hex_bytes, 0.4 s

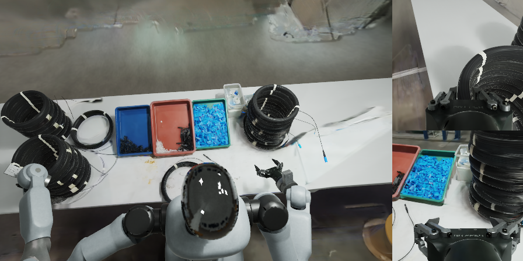R 346 1184 448, -26 57 78, 95 0 32, 102. L -845 1067 326, -68 70 20, 29 0 96, 31. Camera 1371, -1 88 48, 100 2 0

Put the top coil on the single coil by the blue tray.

8008008008008008000009FC93C5BF6937EA690FFF
